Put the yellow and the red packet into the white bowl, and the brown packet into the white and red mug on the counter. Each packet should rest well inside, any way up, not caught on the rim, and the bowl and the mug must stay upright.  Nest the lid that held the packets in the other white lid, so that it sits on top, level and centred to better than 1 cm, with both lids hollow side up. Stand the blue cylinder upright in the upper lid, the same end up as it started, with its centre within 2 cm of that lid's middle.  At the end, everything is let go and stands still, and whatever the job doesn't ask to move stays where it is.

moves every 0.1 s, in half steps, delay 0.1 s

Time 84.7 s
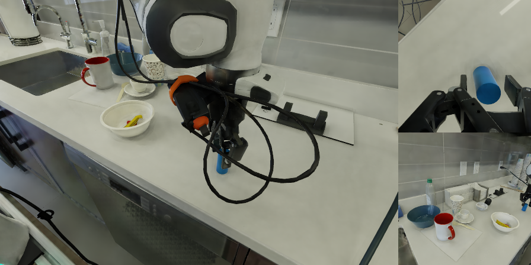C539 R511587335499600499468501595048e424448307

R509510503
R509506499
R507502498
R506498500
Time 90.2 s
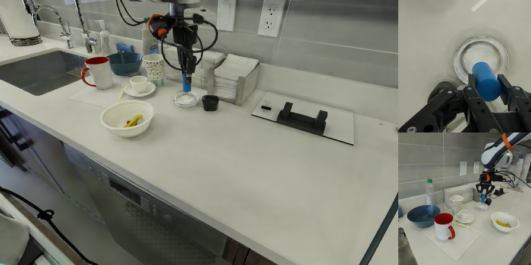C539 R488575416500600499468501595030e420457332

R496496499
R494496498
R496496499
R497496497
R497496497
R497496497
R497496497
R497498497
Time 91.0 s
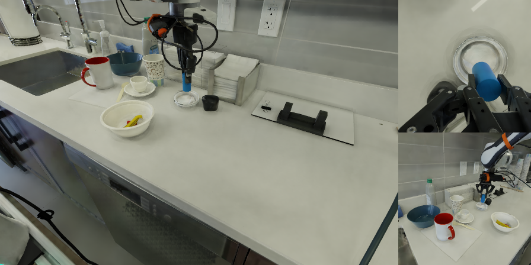C539 R488575416500600499467501594030e420457332

R497500495
R497502495
R497502495
R497502497
hold
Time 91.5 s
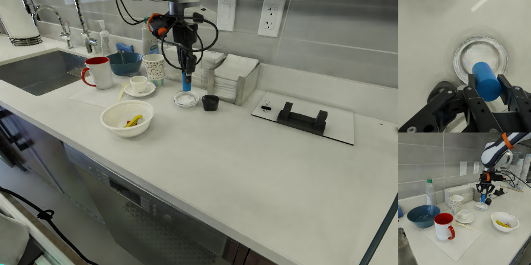C539 R488575416500600499467501594030e420457331

hold
hold
R499516504
R495534509
R495552509
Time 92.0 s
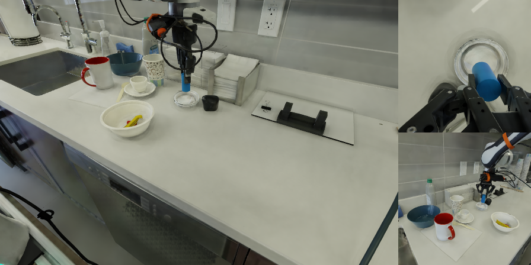C539 R487575415499600499467501594030e420457331

R501566509
R506566508
R510560508
R511542510
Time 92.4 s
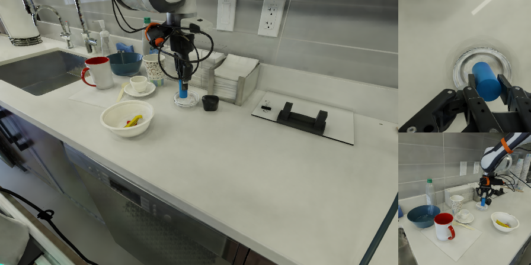C539 R485582414498600499467501594030e421458333

R513526511
R513516513
R513512513
R513512513
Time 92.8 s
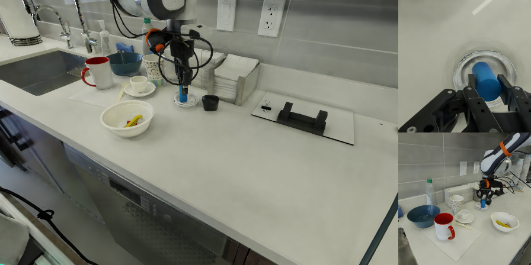C539 R485584414498600498467501594030e421459334

R513512513
R511512510
R508510509
R506506506
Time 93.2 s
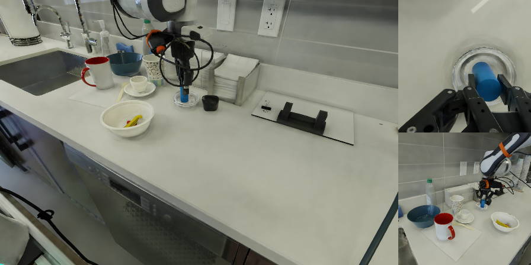C539 R486585415500600500467500594030e421459335

R504504506
R503504505
R503504503
R501504503
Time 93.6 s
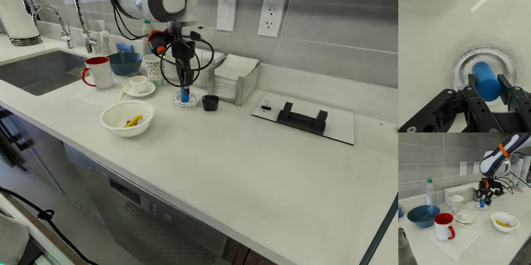C539 R486585416500600500467500594030e421460335

hold
hold
hold
hold
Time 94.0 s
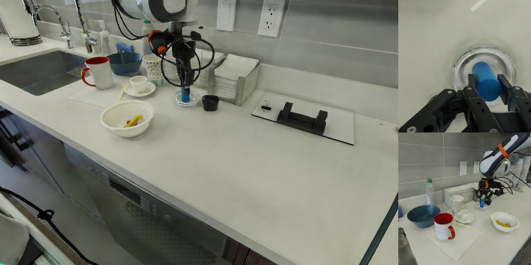C539 R487585416500600500467500594030e422460335

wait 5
R499502497500500500523
R499502497500500500523
R499502497500500500523
R500496500500500500515
